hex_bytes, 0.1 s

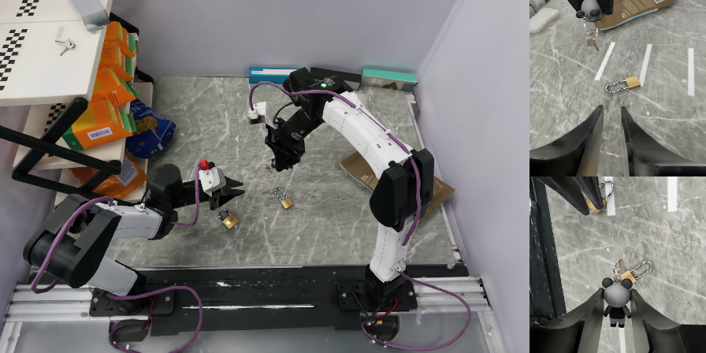R 67 751 498, -58 80 -14, 5 22 97, 29. L -30 805 450, 95 6 29, 28 14 -95, 18. Camera 943, 4 86 52, 100 -4 0

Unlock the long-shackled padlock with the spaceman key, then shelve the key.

8098027F98198037EFC997F97F48057FA7FD7F5CEF
